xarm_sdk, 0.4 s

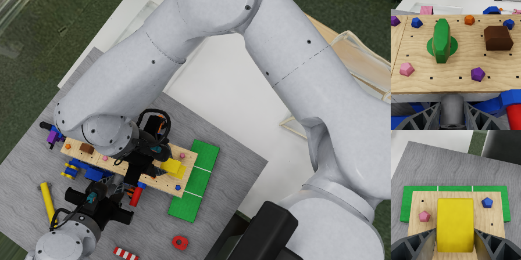R 261 -72 279, -49 -12 -87, -24 97 0, 28. L 334 17 231, 17 -69 -70, -97 -24 0, 20. Camera 124 22 1240, 13 -19 -97, -83 -56 0
right.set_servo_cartesian([260.8, -72.5, 278.8, 179.7, -30.0, -166.0])
right.set_gripper_position(299)
left.set_servo_cartesian([334.3, 17.3, 231.2, 180.0, -45.5, -76.1])
left.set_gripper_position(217)

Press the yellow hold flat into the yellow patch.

right.set_servo_cartesian([261.0, -73.5, 277.3, 179.0, -29.9, -166.4])
right.set_gripper_position(0)
left.set_servo_cartesian([334.6, 17.3, 231.2, 180.0, -45.5, -76.1])
left.set_gripper_position(0)
